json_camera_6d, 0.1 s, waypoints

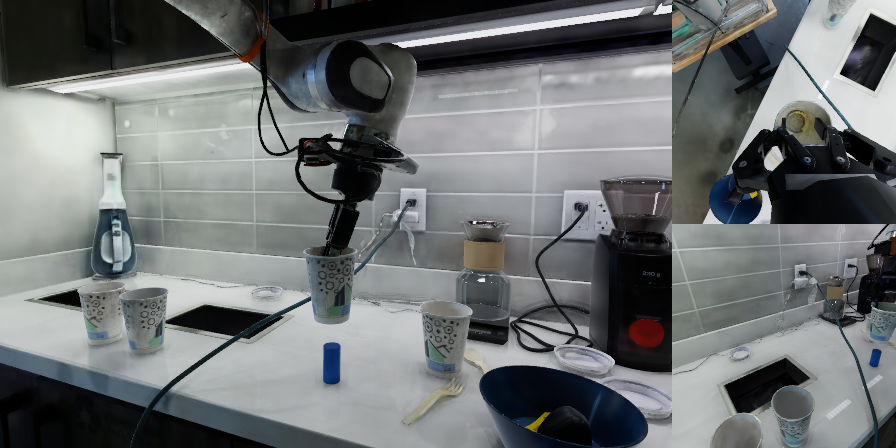R -12 62 615, -31 95 5, -8 -8 99, 50. Camera 327, 0 -99 -10
{"arm": {"position": [-0.012, 0.062, 0.615], "rotation": [-0.948, -0.304, -0.096, -0.075, -0.081, 0.994], "gripper": 0.050}}

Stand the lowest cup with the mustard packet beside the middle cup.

{"arm": {"position": [-0.085, 0.054, 0.630], "rotation": [-0.948, -0.303, -0.097, -0.075, -0.082, 0.994], "gripper": 0.050}}
